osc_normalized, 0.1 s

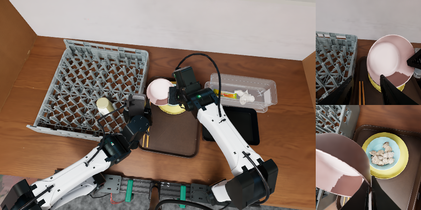R 373 -42 207, 46 27 -85, 20 -96 -19, 4. L 314 78 235, 94 -10 -34, -6 -99 12, 37. Camera 41 7 899, 37 2 -93, 10 -100 2

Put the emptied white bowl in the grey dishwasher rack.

[0.001, 0.002, 0.002, 0.000, 0.000, 0.000, 1.00, 0.000, 0.000, 0.000, 0.000, 0.000, 0.000, 0.20]
